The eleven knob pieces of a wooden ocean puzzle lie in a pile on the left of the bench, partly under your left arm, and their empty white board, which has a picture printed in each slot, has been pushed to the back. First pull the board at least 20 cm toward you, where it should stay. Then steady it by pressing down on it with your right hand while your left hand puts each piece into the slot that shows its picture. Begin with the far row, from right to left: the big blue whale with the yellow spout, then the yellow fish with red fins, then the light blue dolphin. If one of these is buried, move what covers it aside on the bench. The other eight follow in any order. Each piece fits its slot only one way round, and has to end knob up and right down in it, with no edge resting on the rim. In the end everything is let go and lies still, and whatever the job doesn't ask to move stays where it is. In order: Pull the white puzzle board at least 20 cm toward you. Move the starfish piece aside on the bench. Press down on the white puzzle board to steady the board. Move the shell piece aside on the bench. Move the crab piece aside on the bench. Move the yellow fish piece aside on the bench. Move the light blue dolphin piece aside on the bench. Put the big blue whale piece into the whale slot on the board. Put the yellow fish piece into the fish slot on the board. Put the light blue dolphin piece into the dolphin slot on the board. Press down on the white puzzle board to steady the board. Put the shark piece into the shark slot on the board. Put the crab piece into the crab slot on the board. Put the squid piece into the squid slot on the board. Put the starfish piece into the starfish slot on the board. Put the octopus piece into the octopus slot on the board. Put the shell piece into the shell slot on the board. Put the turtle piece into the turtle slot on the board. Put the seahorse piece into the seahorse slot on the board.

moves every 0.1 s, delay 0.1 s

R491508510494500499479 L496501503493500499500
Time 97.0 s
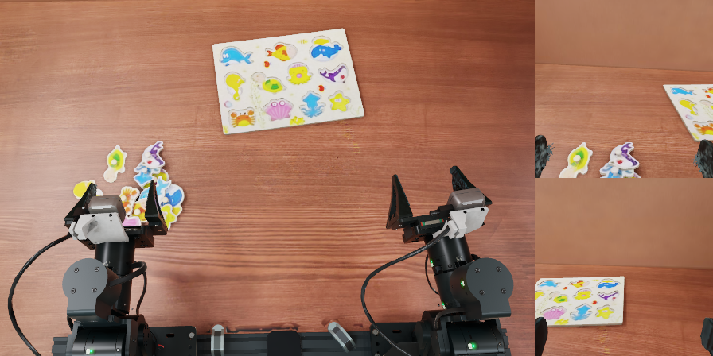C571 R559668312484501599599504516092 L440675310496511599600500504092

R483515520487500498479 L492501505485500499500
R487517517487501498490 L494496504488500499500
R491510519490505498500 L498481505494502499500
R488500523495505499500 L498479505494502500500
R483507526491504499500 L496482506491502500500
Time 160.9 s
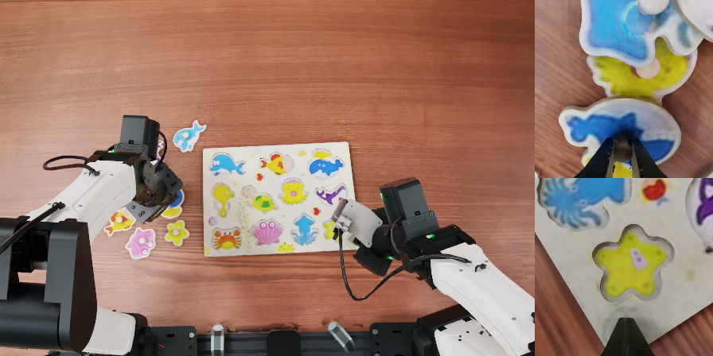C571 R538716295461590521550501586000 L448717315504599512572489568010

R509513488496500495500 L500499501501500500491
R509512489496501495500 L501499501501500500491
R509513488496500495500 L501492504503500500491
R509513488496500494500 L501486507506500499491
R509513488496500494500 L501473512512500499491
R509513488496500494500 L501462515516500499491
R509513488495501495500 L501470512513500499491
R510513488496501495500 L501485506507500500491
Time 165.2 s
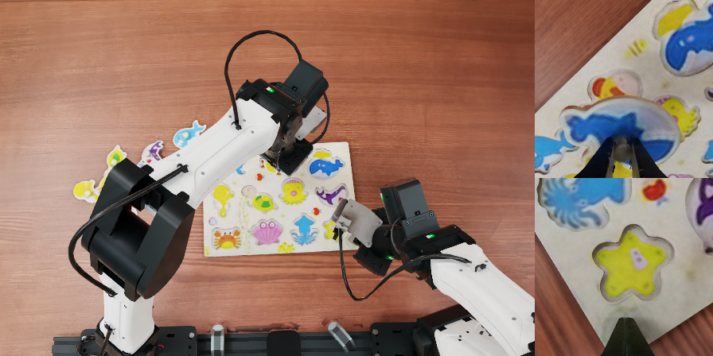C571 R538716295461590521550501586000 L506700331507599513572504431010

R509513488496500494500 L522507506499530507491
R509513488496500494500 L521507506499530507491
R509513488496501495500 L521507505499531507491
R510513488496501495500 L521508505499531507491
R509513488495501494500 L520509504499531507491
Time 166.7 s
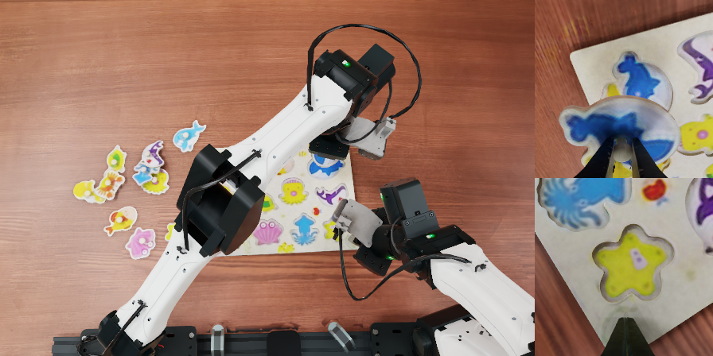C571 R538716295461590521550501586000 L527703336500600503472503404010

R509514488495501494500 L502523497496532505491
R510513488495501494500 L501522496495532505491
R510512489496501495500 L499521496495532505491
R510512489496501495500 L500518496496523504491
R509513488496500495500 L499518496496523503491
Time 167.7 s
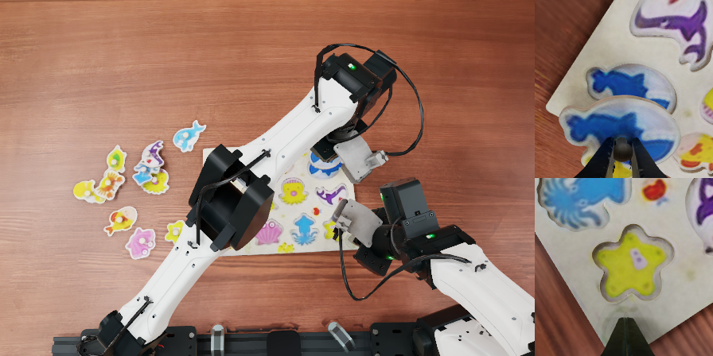C571 R538716295461590521550501586000 L527708336496600499420497439010

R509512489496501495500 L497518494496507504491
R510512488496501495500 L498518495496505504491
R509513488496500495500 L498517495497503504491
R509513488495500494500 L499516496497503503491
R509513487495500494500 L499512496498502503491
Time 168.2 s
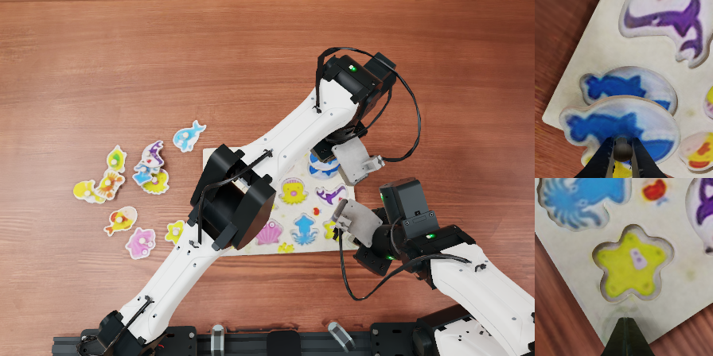C571 R538716295461590521550501586000 L527710336495600498416495445010

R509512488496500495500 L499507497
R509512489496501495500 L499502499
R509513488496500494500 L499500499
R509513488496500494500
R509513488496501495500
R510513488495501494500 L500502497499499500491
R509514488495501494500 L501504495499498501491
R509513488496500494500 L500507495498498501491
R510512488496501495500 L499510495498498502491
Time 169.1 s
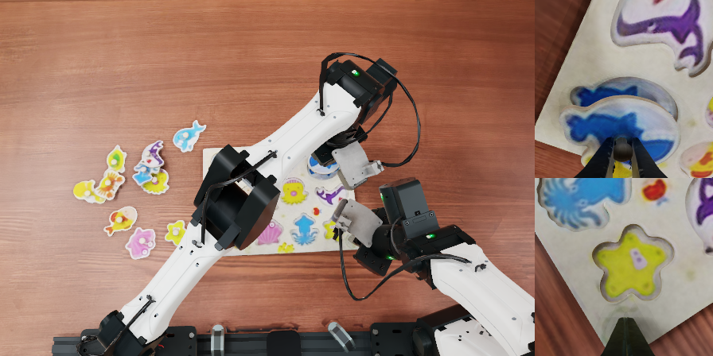C571 R538716295461590521550501586000 L527712335493600497415493447010

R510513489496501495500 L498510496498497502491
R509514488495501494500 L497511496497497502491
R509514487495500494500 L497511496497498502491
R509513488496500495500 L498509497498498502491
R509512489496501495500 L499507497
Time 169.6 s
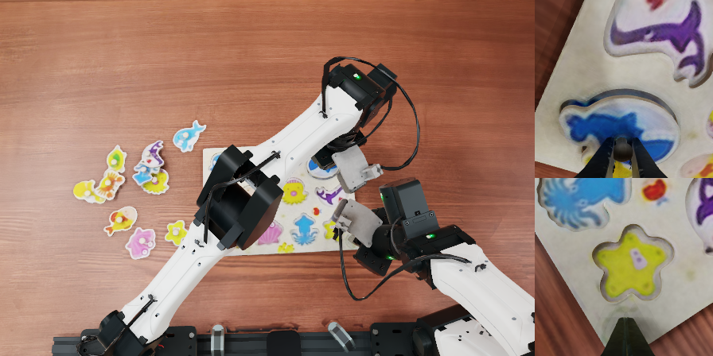C571 R538716295461590521550501586000 L526715334491599495416490447010

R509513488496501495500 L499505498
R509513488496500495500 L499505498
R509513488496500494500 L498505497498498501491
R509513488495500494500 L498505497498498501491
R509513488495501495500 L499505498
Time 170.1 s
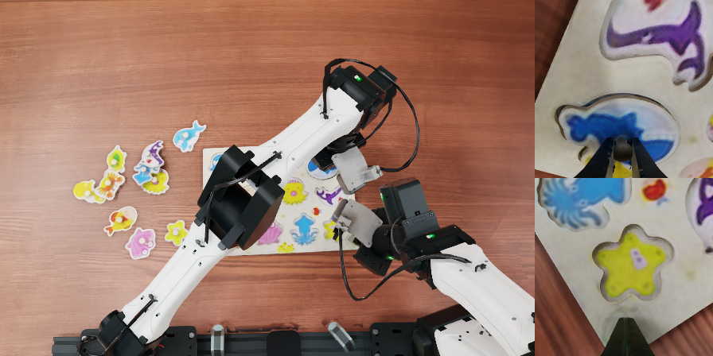C571 R538716295461590521550501586000 L526716334490599495416489447010

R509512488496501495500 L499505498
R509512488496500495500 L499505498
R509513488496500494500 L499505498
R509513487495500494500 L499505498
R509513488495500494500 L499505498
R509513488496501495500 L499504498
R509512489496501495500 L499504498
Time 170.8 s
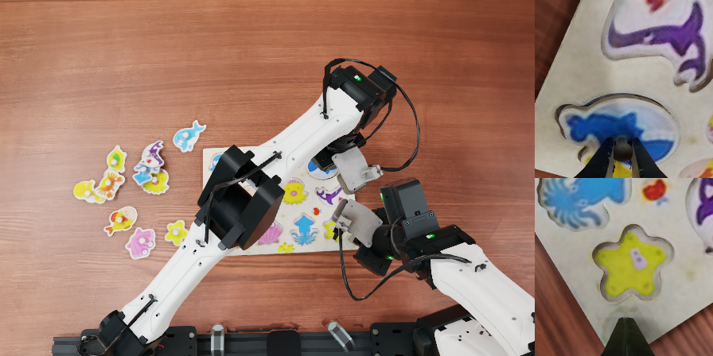C571 R538716295461590521550501586000 L526716334490599495416489446010

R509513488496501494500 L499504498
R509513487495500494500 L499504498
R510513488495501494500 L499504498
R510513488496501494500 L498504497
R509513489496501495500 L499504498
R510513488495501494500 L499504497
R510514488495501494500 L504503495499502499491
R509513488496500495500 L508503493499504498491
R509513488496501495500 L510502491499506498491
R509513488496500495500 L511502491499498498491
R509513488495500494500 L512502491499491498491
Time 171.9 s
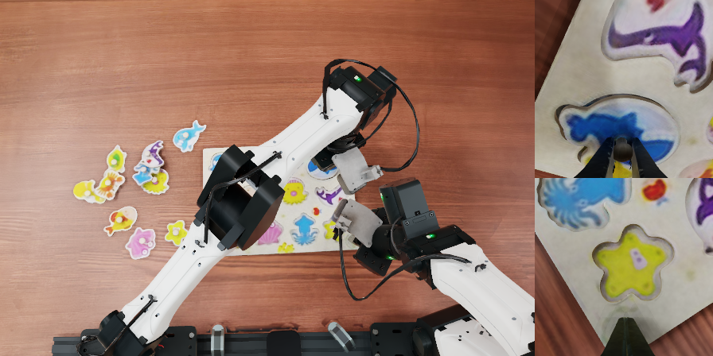C571 R538716295461590521550501586000 L526716333490599495417489446010

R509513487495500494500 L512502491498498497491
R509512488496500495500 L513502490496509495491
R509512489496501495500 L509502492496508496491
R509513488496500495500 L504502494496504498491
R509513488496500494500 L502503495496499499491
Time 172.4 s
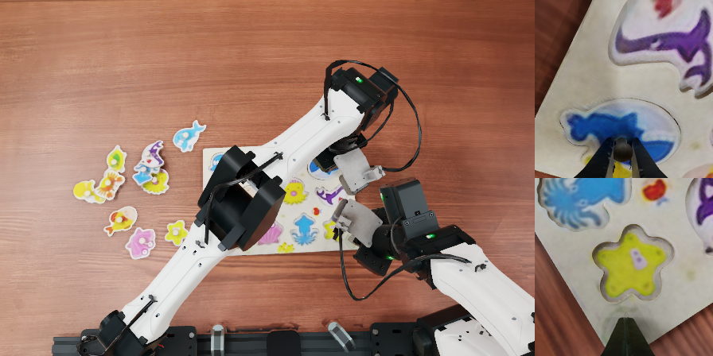C571 R538716295461590521550501586000 L527716333491600496417490445010

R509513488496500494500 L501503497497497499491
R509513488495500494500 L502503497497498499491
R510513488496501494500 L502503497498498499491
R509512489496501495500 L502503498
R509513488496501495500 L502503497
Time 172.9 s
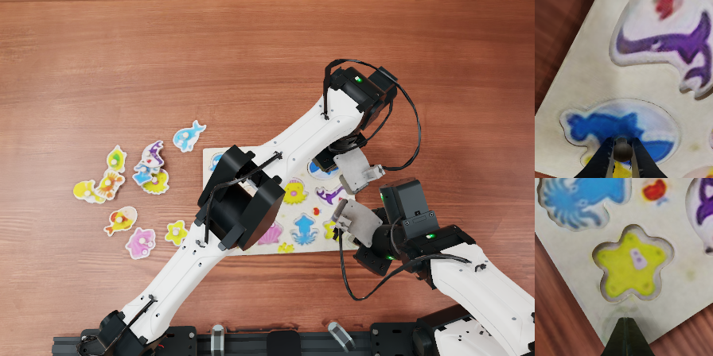C571 R538716295461590521550501586000 L527716333491600495418490444010

R509513488495501494500 L502503497
R509513488495500494500 L502503497
R510513488496501494500 L502503497
R510512489496501495500 L502503497
R510513488496501495500 L502497500500500499527
R509514487495500494500 L502490502502500499527
R509514487495500494500 L506466506506500495519
R509513488495501494500 L513444512512501489500
R509513488496501495500 L500439510514496488500
